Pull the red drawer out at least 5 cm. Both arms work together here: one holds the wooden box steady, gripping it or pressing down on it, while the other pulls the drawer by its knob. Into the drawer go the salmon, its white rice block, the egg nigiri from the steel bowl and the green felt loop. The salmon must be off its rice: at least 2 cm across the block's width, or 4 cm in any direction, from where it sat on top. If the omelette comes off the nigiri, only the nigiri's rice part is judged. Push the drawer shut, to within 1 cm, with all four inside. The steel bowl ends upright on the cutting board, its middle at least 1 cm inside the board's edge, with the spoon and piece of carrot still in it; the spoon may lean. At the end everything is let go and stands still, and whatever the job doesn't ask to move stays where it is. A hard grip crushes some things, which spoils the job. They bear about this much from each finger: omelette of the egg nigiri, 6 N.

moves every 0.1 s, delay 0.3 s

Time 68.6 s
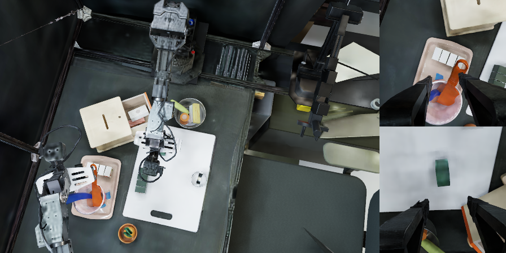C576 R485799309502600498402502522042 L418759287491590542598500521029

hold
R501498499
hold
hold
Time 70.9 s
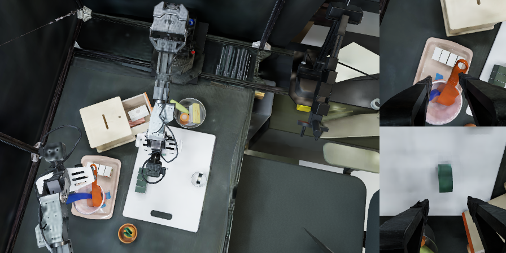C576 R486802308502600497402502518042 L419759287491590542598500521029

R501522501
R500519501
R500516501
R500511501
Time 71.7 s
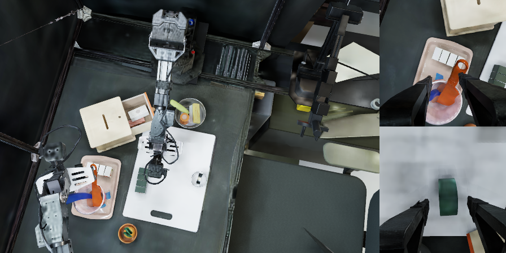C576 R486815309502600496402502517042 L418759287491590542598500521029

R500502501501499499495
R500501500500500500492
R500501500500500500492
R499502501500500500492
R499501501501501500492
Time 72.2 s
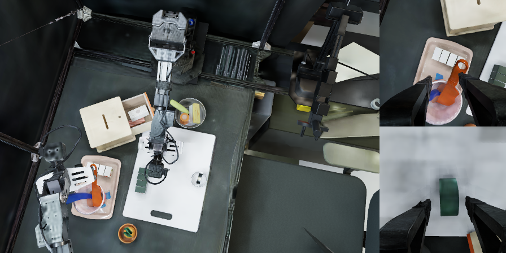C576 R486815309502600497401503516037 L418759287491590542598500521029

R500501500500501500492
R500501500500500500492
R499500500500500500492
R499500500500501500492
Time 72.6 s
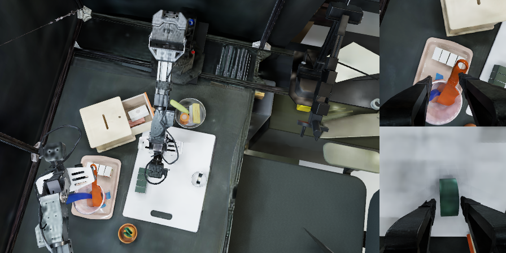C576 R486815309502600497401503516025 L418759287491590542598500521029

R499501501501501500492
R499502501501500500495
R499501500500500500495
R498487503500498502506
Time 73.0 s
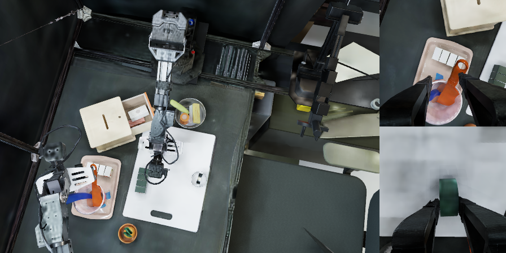C576 R486815309502600497401503516018 L418759287491590542598500521029

R496472506499495504500
R494452509498491506500
R493438510496489508500
R488435517496486510500
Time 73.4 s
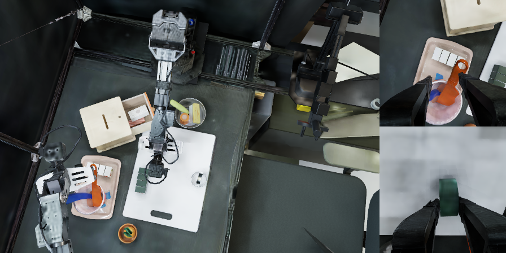C576 R486814310501600497401502515018 L418759287491590542598500521029

R484438524496484512500
R481453529497485512500
R481468533498487511500
R483481531499490509500
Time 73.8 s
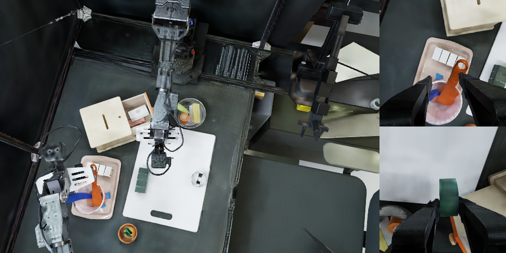C576 R483795316492600495400492499018 L418759287491590542598500521029

R482488532500490509500
R478493535500490510500
R482497527500493508500
R481508521500495506500
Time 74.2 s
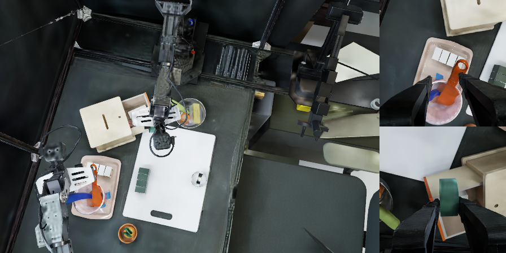C576 R477784326481598489404480482018 L418759287491590542598500521029

R480519518501495506500
R480529512501497504500
R482533504
R485534499
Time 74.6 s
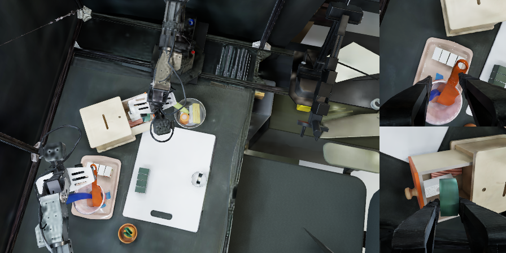C576 R471784336474596487409471472018 L418759287491590542598500521029

R486533498
R490526499
R491522499
R492520500
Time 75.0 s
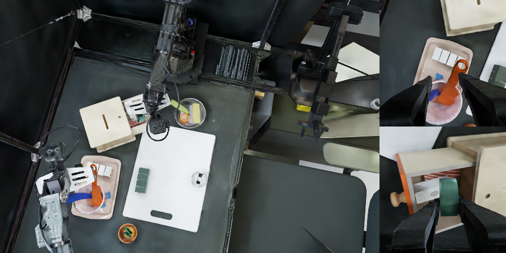C576 R466794337472595485410469469018 L418759287491590542598500521029

R492519500
R493516501
R495512502
R495510502
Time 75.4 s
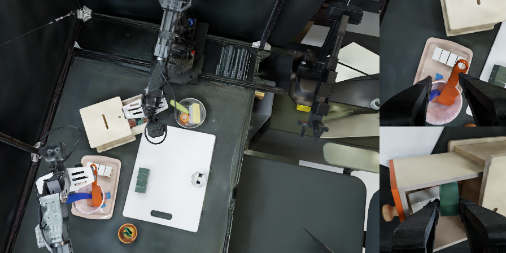C576 R463801336472595485410468468018 L418759287491590542598500521029

R495510502
R494511502
R495512502
R495511502
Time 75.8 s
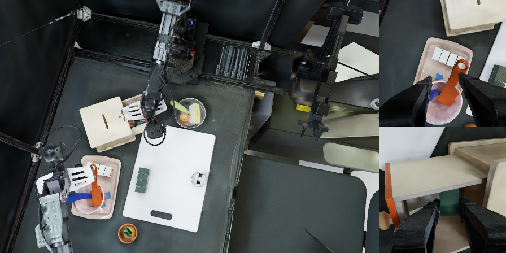C576 R462804336472595485411468468018 L418759287491590542598500521029

R496508502
R496506503
R497504503
R497504503
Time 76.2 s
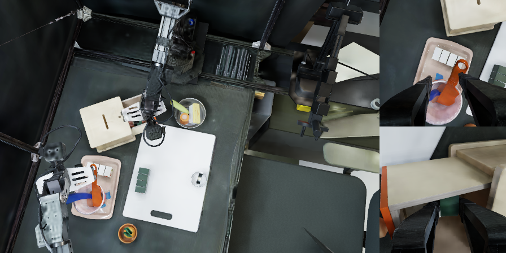C576 R462807335472595485411468468018 L418759287491590542598500521029

R498504503
R498504503
R498504503
R498504503
R498504503
R498503503
R498501501
hold
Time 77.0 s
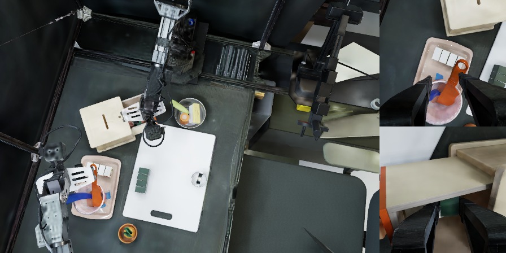C576 R461807336472595486410469469018 L418759287491590542598500521029

hold
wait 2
R500501500500501500514
R500500499500500500510
R500500500500500500505
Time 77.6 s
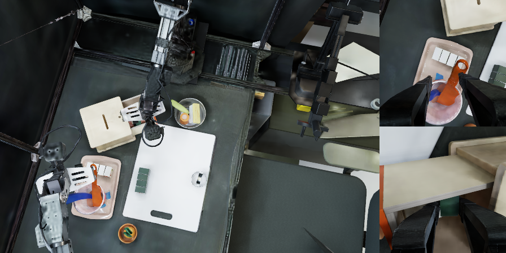C576 R461808336472595487410469470018 L418759287491590542598500521029

hold
hold
hold
R503488506
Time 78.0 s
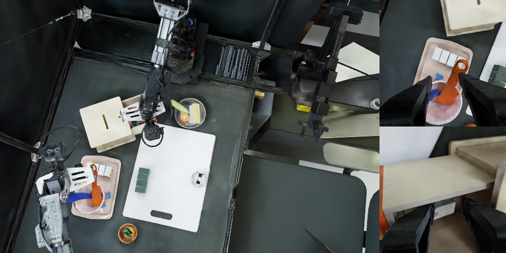C576 R461808336472595487410469470028 L418759287491590542598500521029

R506477511
R505459510
R504447505
R508441501498501499500
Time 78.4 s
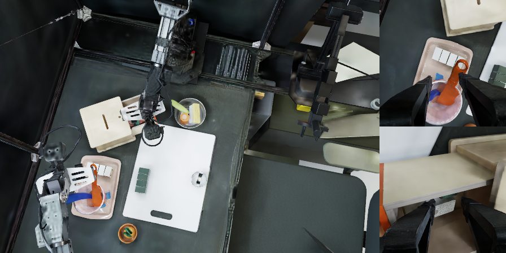C576 R461806337472595487410469470028 L418759287491590542598500521029

R513440500498501499500
R526458500498503497508
R537475499499504495508
R544487499500504494505
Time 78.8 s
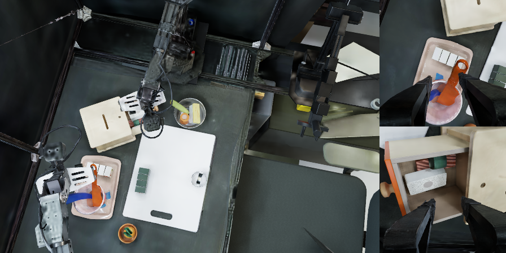C576 R463790341472595489409470471028 L418759287491590542598500521029

R531491498499502496500
R531495499499503496500
R535497499499505495500
R543500500499504495500
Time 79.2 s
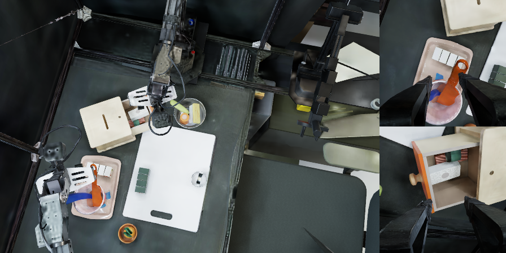C576 R474782342476597491406475476035 L418759287491590542598500521029

R532499499499502496500
R531502500500502496500
R534506501500505495500
R542510501501505494500
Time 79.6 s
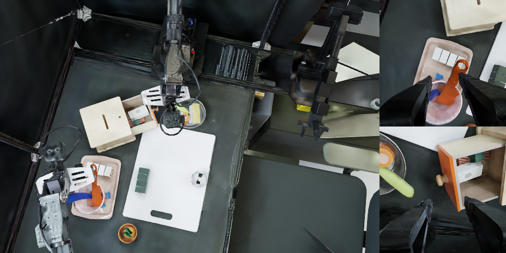C576 R486783342481598492404480482035 L418759287491590542598500521029

R531508502501502496500
R529512503502502496500
R531517503502504496500
R537520502502504495500
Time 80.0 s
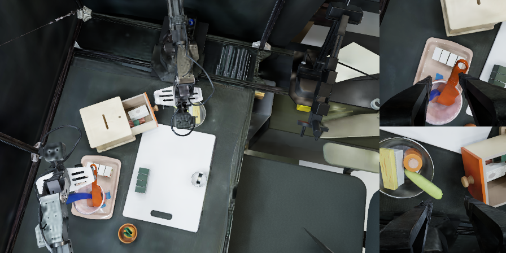C576 R497784342486599492402485489035 L418759287491590542598500521029

R535523503501503495500
R527523502501503496500
R520522502501502497500
R513514501
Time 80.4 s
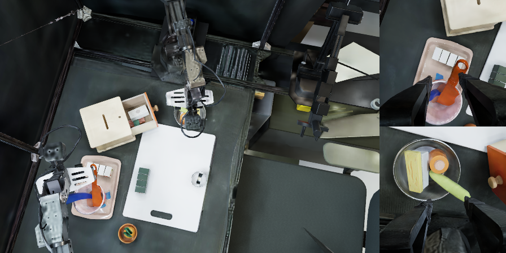C576 R508790342490599495401490495035 L418759287491590542598500521029

R509512501501500498500
R506513501
R506512501
R505511501500501499500
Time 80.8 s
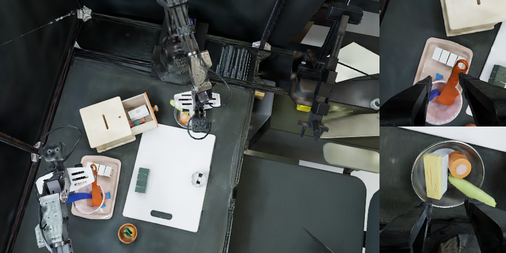C576 R514796343493600496400493498035 L418759287491590542598500521029

R506509501
R506509501
R505509501
R505509501501500499500
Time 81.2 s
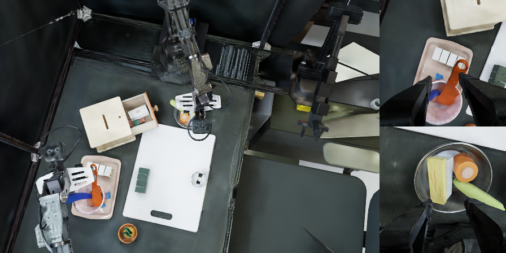C576 R515800343494600496400494500035 L418759287491590542598500521029

R504506502
R503502501
R502501501
R502501501
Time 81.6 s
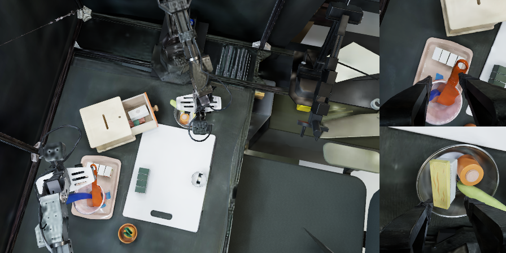C576 R516803343495600497400495500035 L418759287491590542598500521029

R502501501
R502500501
R502500501
R502500501
R502500501
R502500501
R502500501
R502500501
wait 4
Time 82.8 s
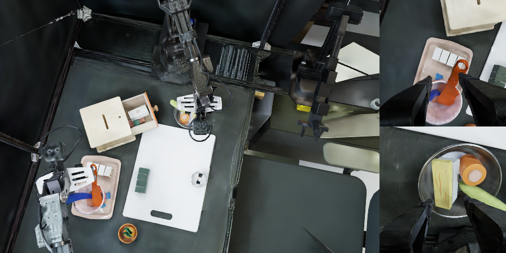C576 R516803343495600497400495500035 L418759287491590542598500521029

R501510501499499503500
R502518502499499507500
R502516502500498506500
R500513502500498504500
R498513501500499504500
R498514501499499503500
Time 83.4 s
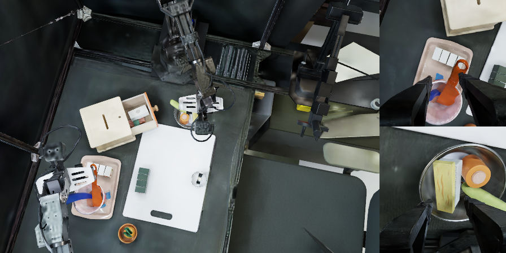C576 R517807343491600497400491500035 L418759287491590542598500521029

R498514500500499503500
R498509500
R496506499500499503500
R494504501499499505500
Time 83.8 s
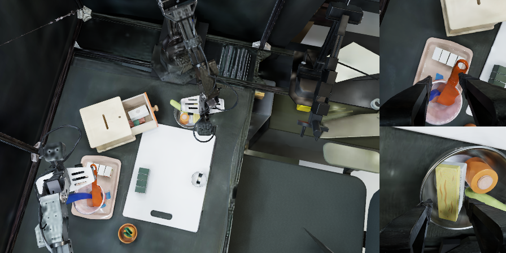C576 R517811344487599497401487499035 L418759287491590542598500521029

R492501501499499508500
R492497500499499511500
R492495501500499516495
R494492499499499520495
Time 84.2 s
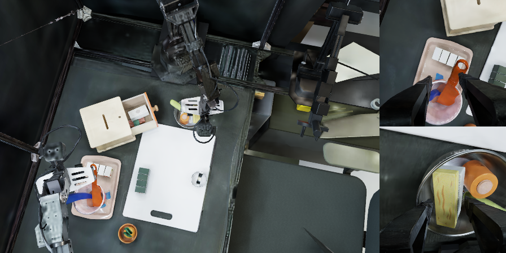C576 R516813344483598496401483499035 L418759287491590542598500521029

R497494498499499514500
R499496497499498507500
R498497496
R499498496
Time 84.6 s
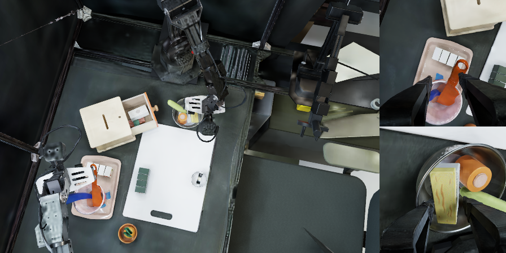C576 R513813345465594497406465499031 L418759287491590542598500521029

R499498497
R499497496
R499498496
R499498496
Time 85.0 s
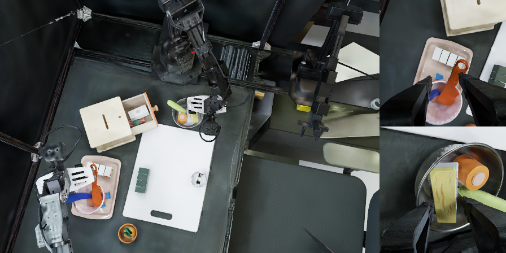C576 R513813345462592496408462498031 L418759287491590542598500521029

R499498496
R499498496
R499498496
R499498497
R499498496
R499498497
R499498498
R500498498
R500498497
R500498498
R499498497
R499498498
R500498498
R500498497
R500498498
R500498498499501500495
R499498497499501500495
R500498498
R500498498
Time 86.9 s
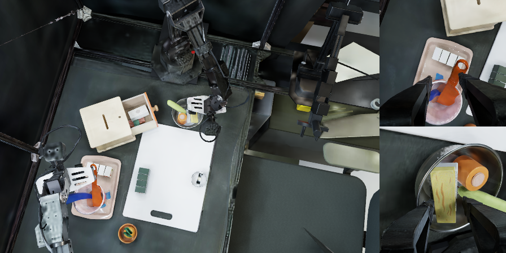C576 R513813345462592496408461498030 L418759287491590542598500521029

R500498497
R500499498
R500499498499500499495
R499499498499500499495
R499498499499500500495
R499499499500500500495
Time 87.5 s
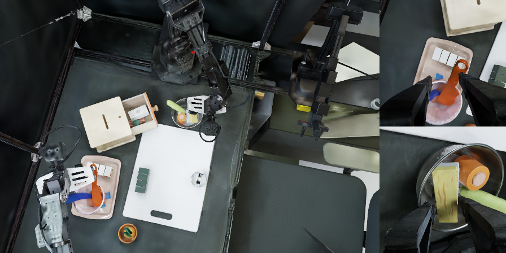C576 R513813344462592496408461498026 L418759287491590542598500521029

R499498498499500500495
R499498498
R500498498499500500508
R500498498
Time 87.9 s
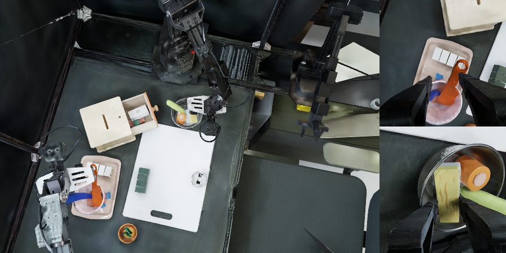C576 R513813344462592496408462498022 L418759287491590542598500521029

R499498499
R498498499
R499498498
R499498499
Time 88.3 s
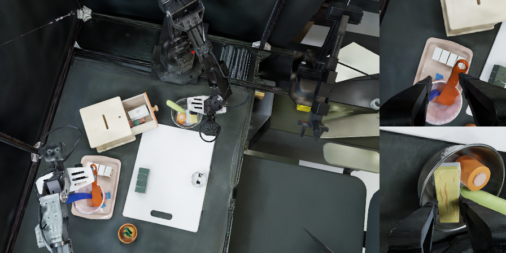C576 R513813344462592496408462498022 L418759287491590542598500521029

R498498499
R498498499
R499498499
R499498499
R499498498
R499498498
R499498499
R499498499
R499498499
R500492498
R500486497
R501481498
R502479497
R503479497
R504479497
R500473497500499497500
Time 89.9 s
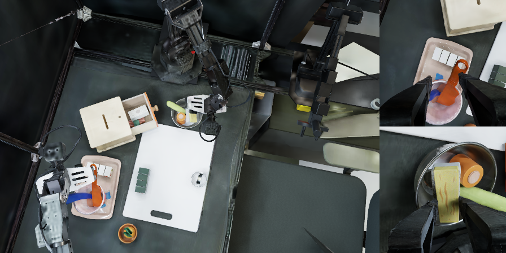C576 R513809344461592496408461499022 L418759287491590542598500521029

R496466498501497495500
R488460498501497492500
R482458497501497491500
R474462497501497490500
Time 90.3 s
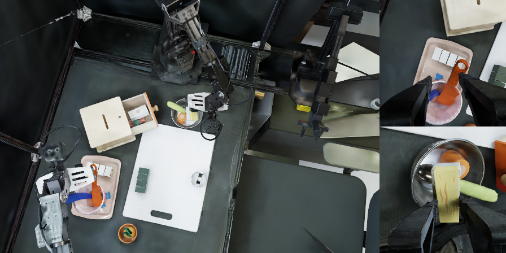C576 R513802344462593496408462497022 L419759287491590542598500521029

R470466497501496489500
R464474497501497488500
R462481498501497488500
R474488498500498492500
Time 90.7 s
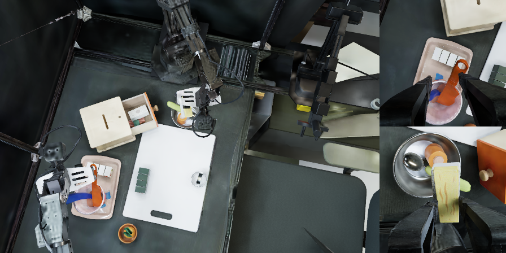C576 R506789344472596497405472490022 L419759287491590542598500521029

R473491498500498492500
R470492497501495490500
R473493496500498492500
R470494496499499492500
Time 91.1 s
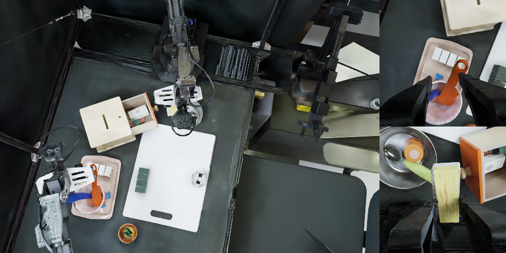C576 R495783344483599499403483485022 L419759287491590542598500521029

R470496496500495490500
R474497496500498492500
R471499497500499491500
R469501496500495490500
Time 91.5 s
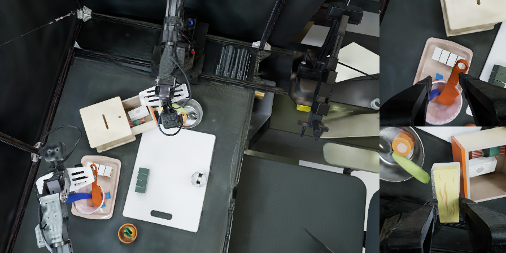C576 R485781344493600500403494478022 L419759287491590542598500521029

R473500497499497492500
R471504497500498492500
R470508496500496490500
R476506497500498492500
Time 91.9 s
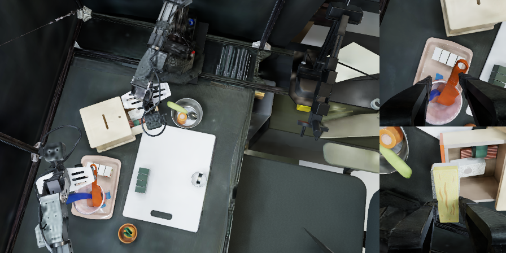C576 R474781344503600502404504474022 L419759287491590542598500521029

R483514499499500495500
R491523498498498496500
R496531500499498497500
R499532503
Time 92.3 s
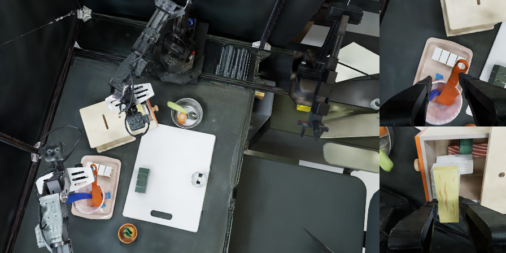C576 R464783345512599504405513471022 L419759287491590542598500521029

R502524502
R504521502
R503519501
R503517502
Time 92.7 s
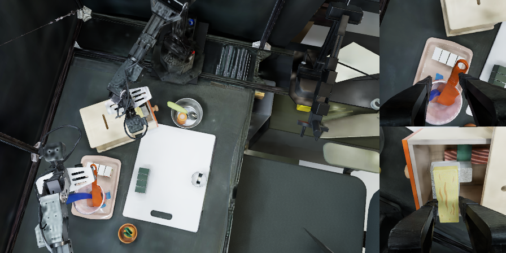C576 R463792345514599503406514469022 L419759287491590542598500521029

R503514501
R503509501
R503508500
R503510501
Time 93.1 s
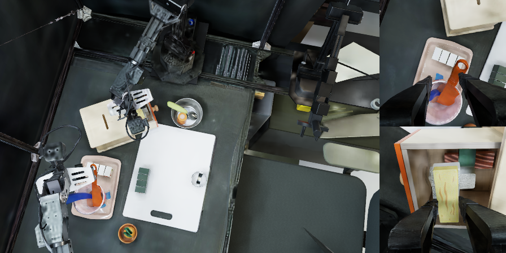C576 R463798345514599503406514469022 L419759287491590542598500521029

R504511501
R503511500
R503510500499500499508
R504508501
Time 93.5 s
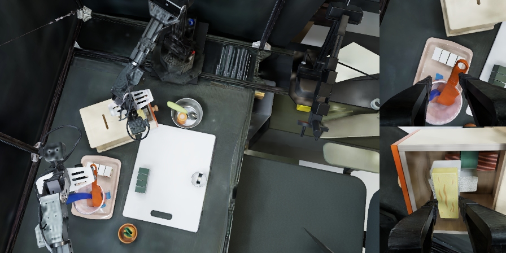C576 R463800345514599503406514469022 L419759287491590542598500521029

R504507502
R504505502500500498495
R505505501501500498495
R505505502501500498495
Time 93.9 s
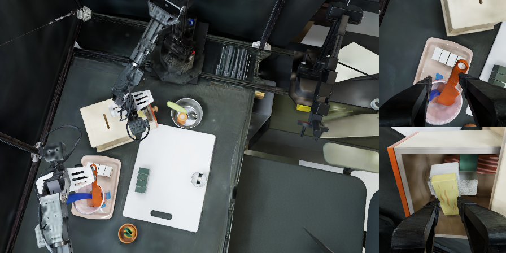C576 R463802345513599502406513469019 L419759287491590542598500521029

R505506502501500497495
R505505502501499497495
R505505502501500497495
R505505502501500498495
